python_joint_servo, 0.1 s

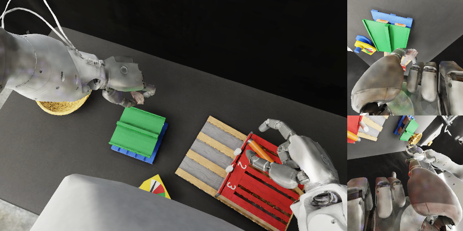R joints 132 -57 -68 120 -50 -41 -2, 417 -127 240, 17 72 -67, -98 22 -1, 50, tips -49 -67 197, -47 -128 196, -21 -78 98, -2 -81 93, 17 -87 81. L joints 121 -16 -89 84 -61 -45 16, 475 189 121, 4 -11 -99, 82 -56 9, 24, tips -44 83 194, -43 116 193, -19 78 100, 0 81 94, 19 84 83. Camera 197 -11 842, 34 12 -93, 34 -94 0
right.servo_j([2.304, -0.994, -1.180, 2.103, -0.871, -0.708, -0.035])
right.gripper.move(0.050)
right.move_thumb(-0.049, -0.067, 0.197)
right.move_index(-0.047, -0.128, 0.196)
right.move_middle(-0.021, -0.078, 0.098)
right.move_ring(-0.002, -0.081, 0.093)
right.move_little(0.017, -0.087, 0.081)
left.servo_j([2.110, -0.282, -1.547, 1.462, -1.073, -0.785, 0.279])
left.gripper.move(0.024)
left.move_thumb(-0.044, 0.083, 0.194)
left.move_index(-0.043, 0.116, 0.193)
left.move_middle(-0.019, 0.078, 0.100)
left.move_ring(0.000, 0.081, 0.094)
left.move_little(0.019, 0.084, 0.083)

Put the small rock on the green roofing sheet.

right.gripper.move(0.053)
left.servo_j([2.100, -0.268, -1.528, 1.429, -1.229, -0.810, 0.344])
left.gripper.move(0.007)
